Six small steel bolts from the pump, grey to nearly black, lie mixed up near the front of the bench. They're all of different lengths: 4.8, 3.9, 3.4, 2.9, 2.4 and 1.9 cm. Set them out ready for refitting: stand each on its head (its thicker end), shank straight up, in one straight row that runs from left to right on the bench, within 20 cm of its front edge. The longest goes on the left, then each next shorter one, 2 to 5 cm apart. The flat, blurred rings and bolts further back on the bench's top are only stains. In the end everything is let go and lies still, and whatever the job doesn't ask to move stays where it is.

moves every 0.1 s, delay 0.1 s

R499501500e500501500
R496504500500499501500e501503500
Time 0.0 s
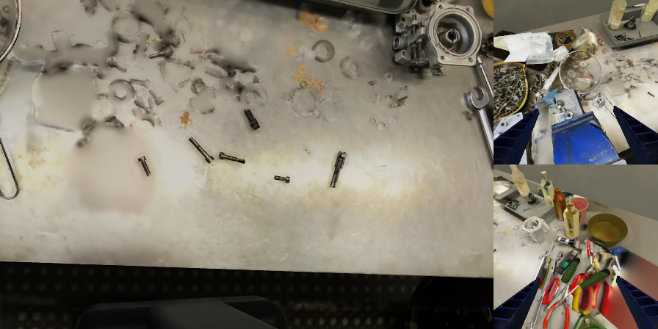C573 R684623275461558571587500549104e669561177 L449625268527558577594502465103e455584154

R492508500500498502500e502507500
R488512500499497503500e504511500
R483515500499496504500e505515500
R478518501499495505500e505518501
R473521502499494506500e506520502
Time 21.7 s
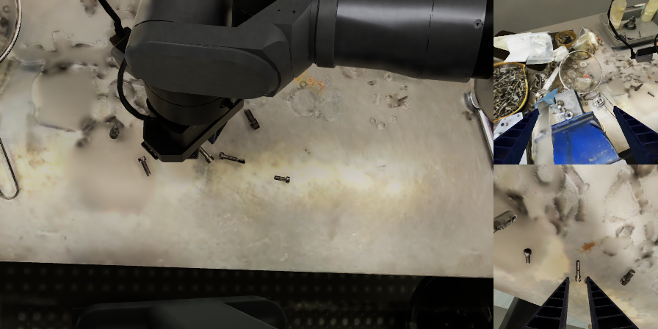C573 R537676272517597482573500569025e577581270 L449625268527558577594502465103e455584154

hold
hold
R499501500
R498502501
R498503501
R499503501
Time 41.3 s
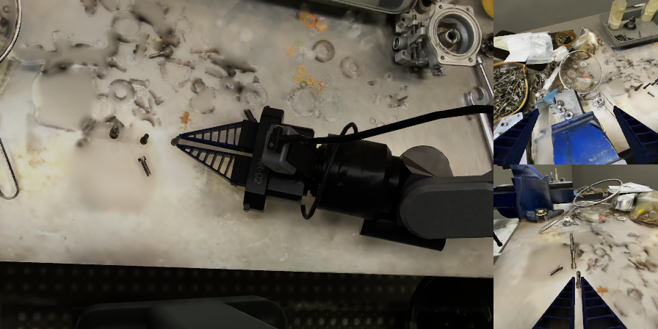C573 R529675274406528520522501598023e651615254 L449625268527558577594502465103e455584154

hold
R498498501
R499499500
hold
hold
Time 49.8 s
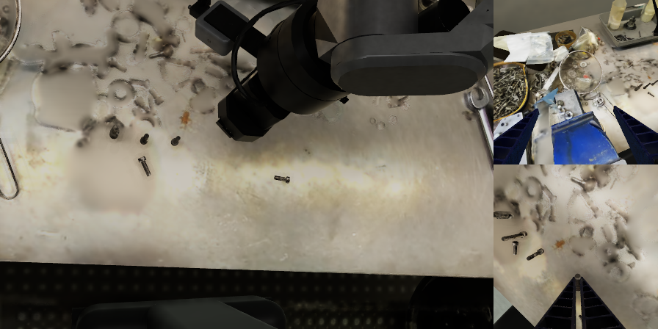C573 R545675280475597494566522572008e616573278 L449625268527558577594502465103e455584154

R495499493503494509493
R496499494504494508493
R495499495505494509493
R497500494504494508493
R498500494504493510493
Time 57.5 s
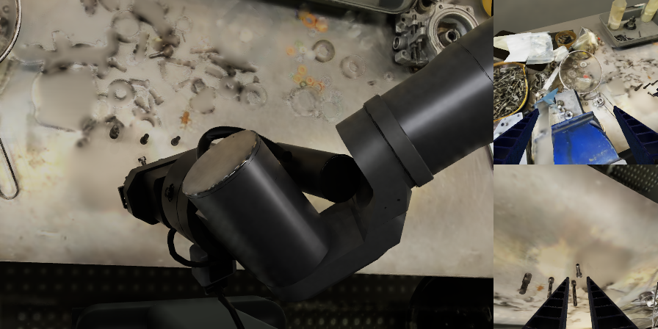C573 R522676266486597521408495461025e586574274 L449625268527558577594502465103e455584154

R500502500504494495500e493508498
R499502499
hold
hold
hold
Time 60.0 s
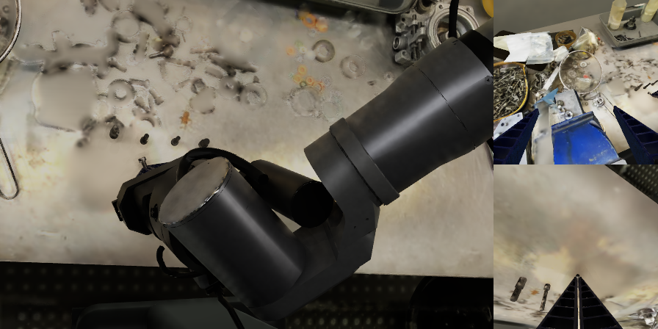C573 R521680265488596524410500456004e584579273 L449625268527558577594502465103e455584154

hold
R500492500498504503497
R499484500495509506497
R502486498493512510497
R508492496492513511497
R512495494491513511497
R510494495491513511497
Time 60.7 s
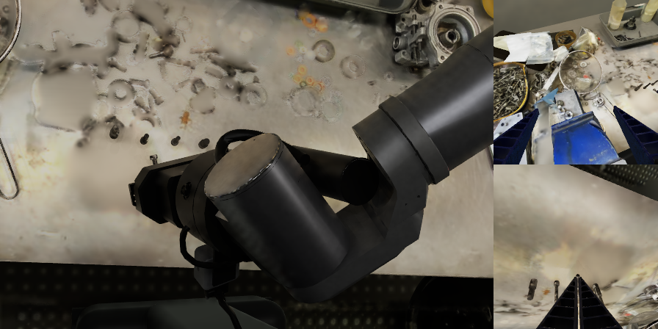C573 R525675265477596516404481478004e596580277 L449625268527558577594502465103e455584154

R511494496491512511497
R510494498491512512497
R511495498491512512497
R511496498490512512497
R511496499490512512497
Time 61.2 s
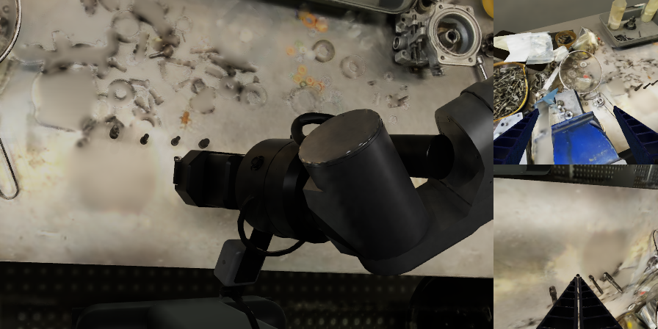C573 R531673264460591508409460505004e617585278 L449625268527558577594502465103e455584154

R511496501490512512497
R511496501490511513497
R511496503490511513497
R512497503490511512497
R511497504490511513497
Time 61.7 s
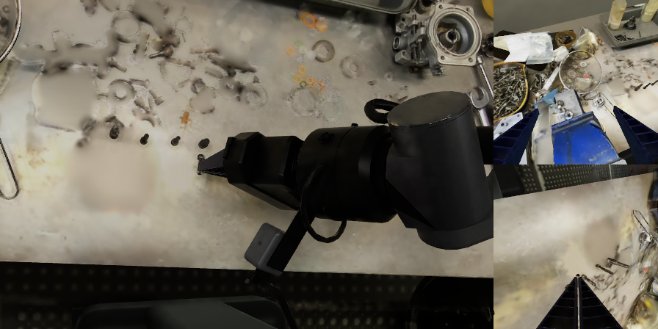C573 R537671266441581502424444532004e639591271 L449625268527558577594502465103e455584154

R511498504489511513497
R511499505488511512497
R510500507489510512497
R510501507490509511497
R508502505493506506497
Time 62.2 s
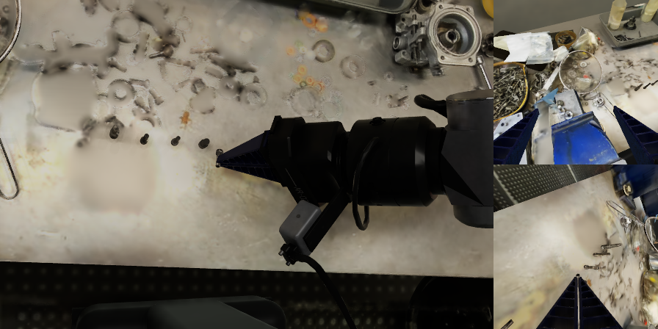C573 R541670268425566499445438556004e654594262 L449625268527558577594502465103e455584154

R507503505493506506497
R506502505492506508497
R508505505493506507497
R506504505492507507497
R505504505490508508497
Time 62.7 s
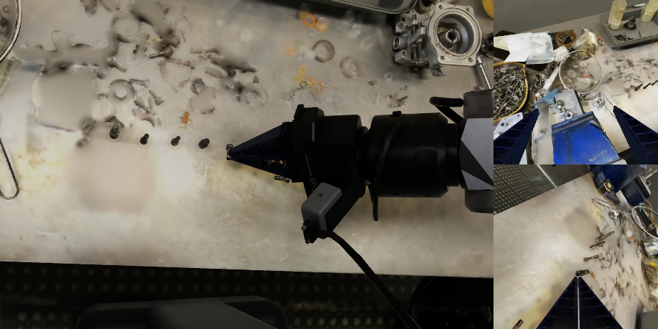C573 R544671270417555499460441570004e658594258 L449625268527558577594502465103e455584154

R505503504493506506497
R504503503493506506497
R502502502490508508497
R503504502487510509497
R501503502487510510497
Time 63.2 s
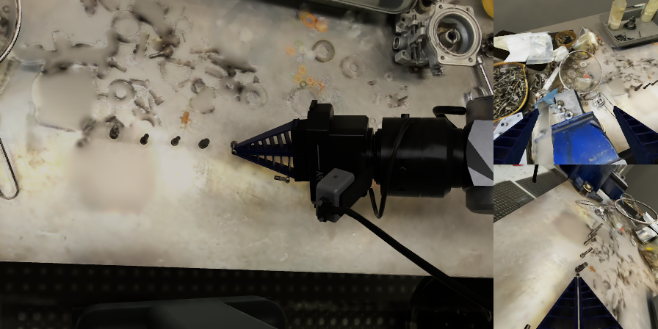C573 R546672271409542503480450584004e660597256 L449625268527558577594502465103e455584154

R501503502487510510497
R502503502487511509497
R502503501487511509497e505518486
R500502502487511509497
R500502503488512509497
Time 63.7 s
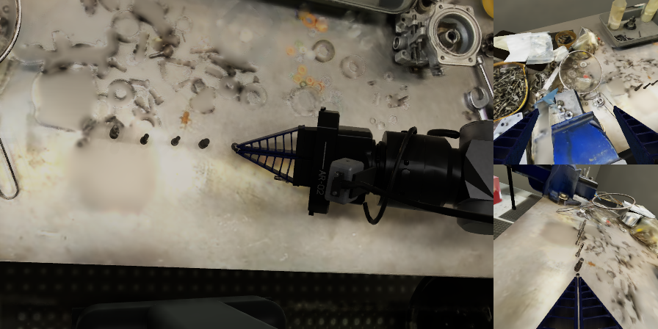C573 R546674272405528513505471596004e661604251 L449625268527558577594502465103e455584154

R500501503488512509497
R500502502488512508497
R500501502488513508497
R500501501489512508497
R499500501490510508497
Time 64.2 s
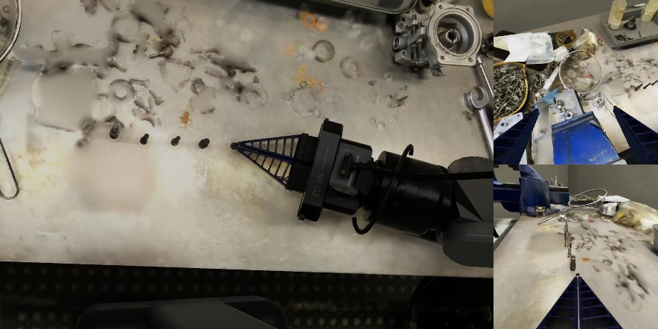C573 R547675273406519530529495596004e662612244 L449625268527558577594502465103e455584154

R499501502495506504497
R500503501
R500502501
R499502501
R499501500500499500523
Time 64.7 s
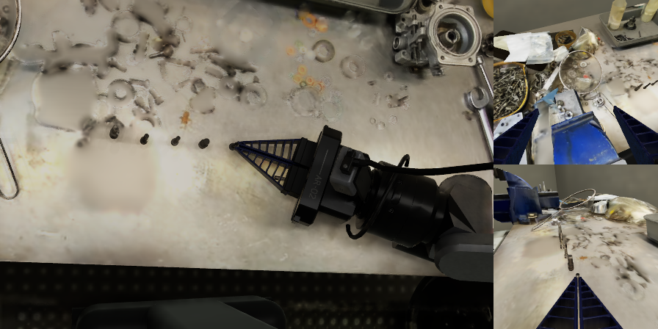C573 R547676273408517534534500594004e662615241 L449625268527558577594502465103e455584154

R499500500500499500523
R500500501500500500516
hold
hold
hold
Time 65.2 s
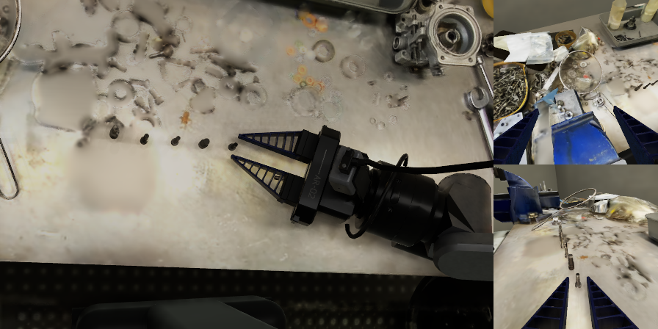C573 R547676273407517533534501594026e662613242 L449625268527558577594502465103e455584154

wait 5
R504495498499498498500
R508490497497497496500
R509483497495494493500
R508479496494491491500
R508485495494491489500
R508494491494491488500
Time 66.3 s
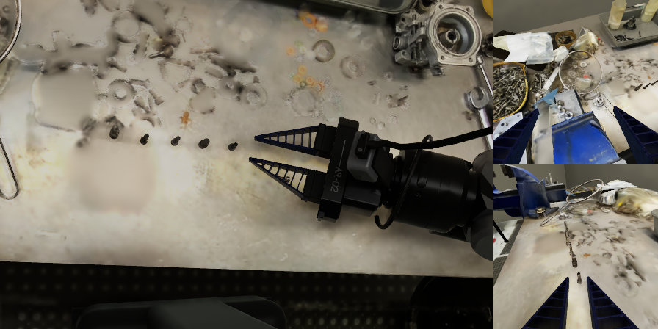C573 R551670271408534520524506597026e666601246 L449625268527558577594502465103e455584154

R504497494496494493500
R504499496498495493500
R507501493496494490500
R506499495497495492500
R506501495498495491500e495481510
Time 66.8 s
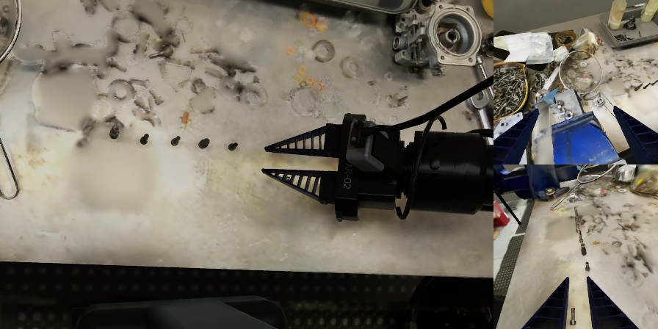C573 R554670268413548508516511598026e664588252 L449625268527558577594502465103e455584154

R507503494497496490500
R505501496498496491500
R503500497498497494500
R502500497498497491500
R503502497497496487500e495497505
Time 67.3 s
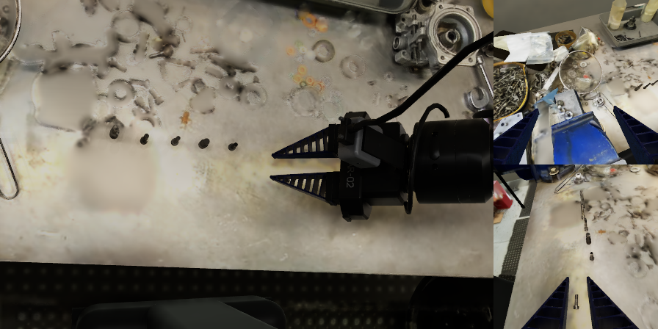C573 R558672266422563500513515598026e660580258 L449625268527558577594502465103e455584154

R500500498497496485500
R501500498497497484500
R500499499498497483500
R501500499498498483500
R500500500498499483500e472496520
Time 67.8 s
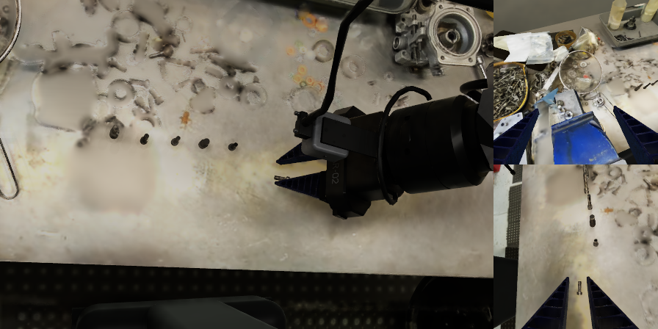C573 R559673264445583492513518598026e651577265 L449625268527558577594502465103e455584154

R501501501498499482500e468496520
R500500501499499482500
R501500502500499482500
R501501501500499482500
R501501501500499482500
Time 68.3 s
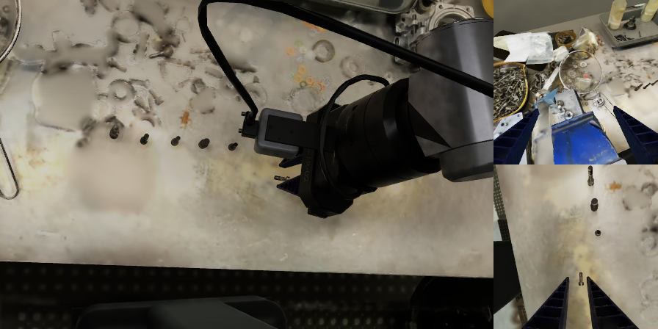C573 R561674263477597489519516597026e632574274 L449625268527558577594502465103e455584154

R501501502501499482500
R501502502501498483500
R501502502501498482500
R502502502502498482500
R501502503503497482500
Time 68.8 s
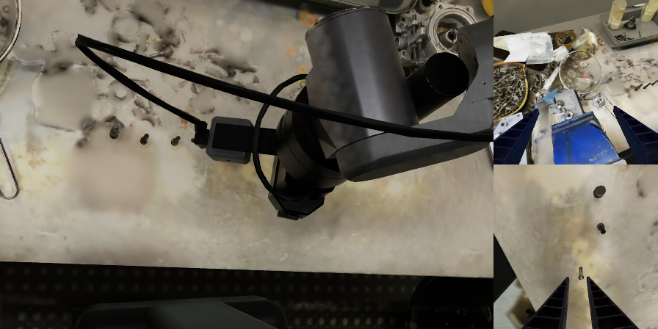C573 R562675263509599490520508598026e607574278 L449625268527558577594502465103e455584154

R503502502503497482500
R502502502502497483500
R502502502502498485500e456499488
R501501503502499492500e473495491
R500500505502499498500
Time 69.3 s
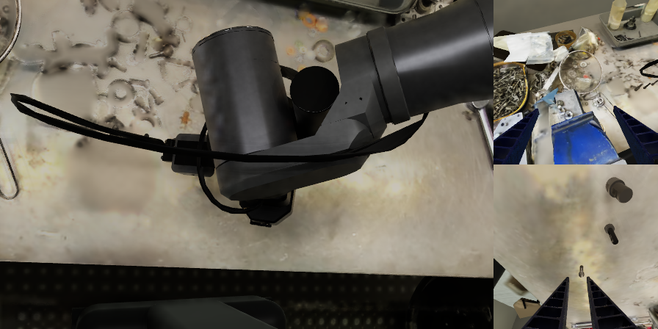C573 R563676263535593493517501599026e588575275 L449625268527558577594502465103e455584154

R501500502
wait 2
R500501501
R500502501
R500503501
R500503500
R500504499
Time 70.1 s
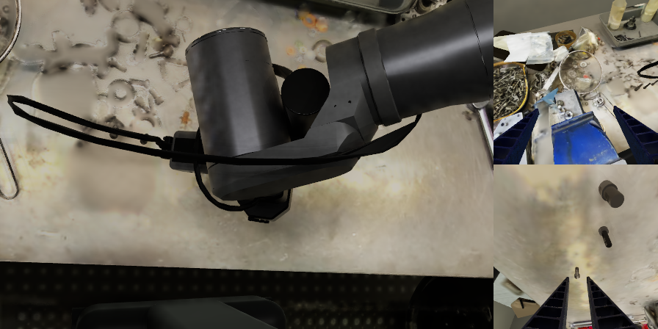C573 R563677264535593494516500599026e586575274 L449625268527558577594502465103e455584154

R500504499
R500504499
R500504499
R500504500
R500504500
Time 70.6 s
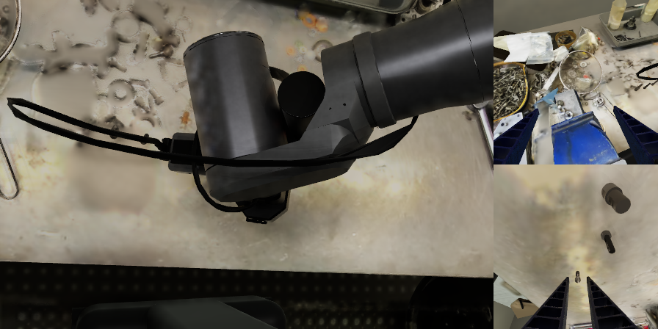C573 R563679264535593494516500599026e586576274 L449625268527558577594502465103e455584154

R500504499
R500504499
R500502499500500500474
R501501499500500500474
R501500499500500500487
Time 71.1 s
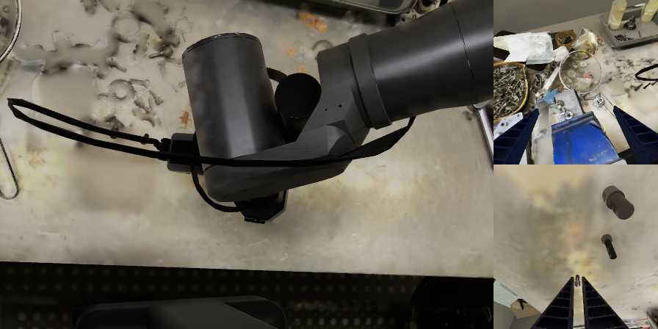C573 R563680264535593494516500599005e586576274 L449625268527558577594502465103e455584154

hold
hold
hold
R499493500500501505496
R499485500501501511496
R500484504502500516496
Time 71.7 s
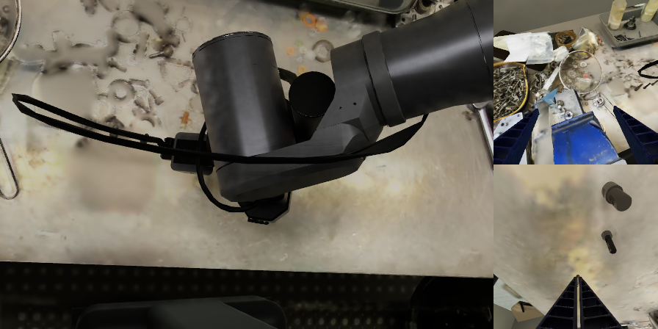C573 R563677264528596495518500598005e592574275 L449625268527558577594502465103e455584154

R502488506501499518496
R501493507500500518496
R498496505500500518496
R496498505501500517496
R496499504501500516496e545511498
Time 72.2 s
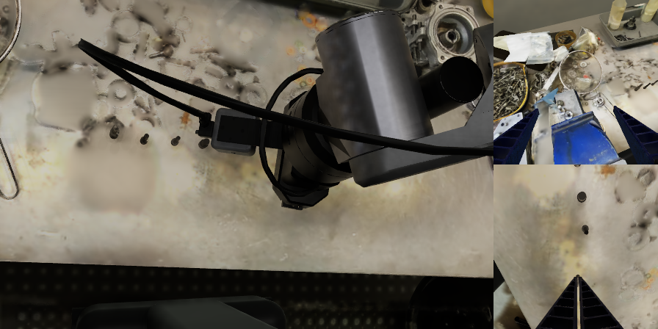C573 R561674269495600497517503599005e615568277 L449625268527558577594502465103e455584154

R498500501500500510496e532513498
R496501500500500512496
R494500504501499516496
R500501501500500510496
R500502499500500510496
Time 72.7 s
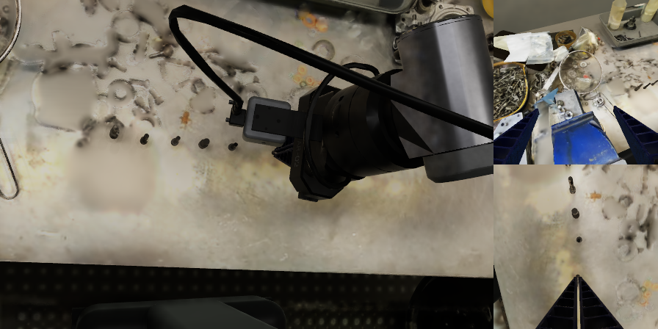C573 R560674270473596499516506599005e634572274 L449625268527558577594502465103e455584154

R497501500501499516496
R500502500501500517496
R500502499502500517496
R499502499502499518496e537521477
R499503498501499518496e534522476
